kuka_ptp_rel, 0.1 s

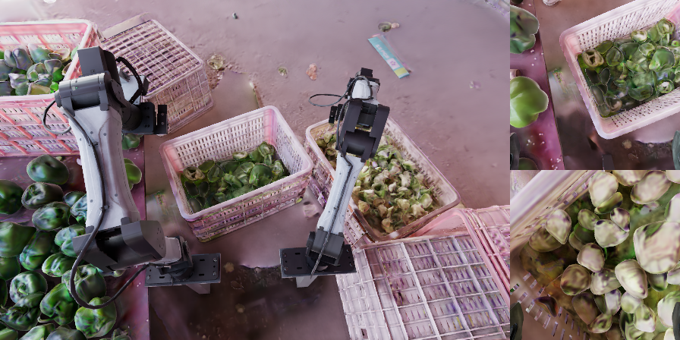R joints -22 143 119 -55 0 -5, 487 -388 352, 17 -6 -98, -30 -95 1, 97. L joints 12 78 98 -83 6 12, 280 233 665, 47 -1 -88, -3 -100 -1, 98. Camera -180 -18 1202, 51 -1 -86, -6 -100 -2

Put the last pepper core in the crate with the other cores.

R: PTP_REL {A1 0.05, A2 0.08, A3 0.18, A4 -0.08, A5 0.01, A6 0.05}
R: GRIP(98.2)
